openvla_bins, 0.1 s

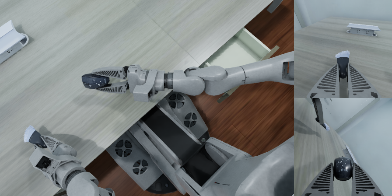R -175 -64 766, -99 -3 16, -8 -78 -62, 59. L -356 151 722, -69 -26 67, 52 -82 22, 24. Camera 816, 0 -27 -96

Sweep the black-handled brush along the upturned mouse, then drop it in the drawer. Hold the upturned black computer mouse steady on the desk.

133 129 128 143 129 128 39 134 124 128 128 131 138 0
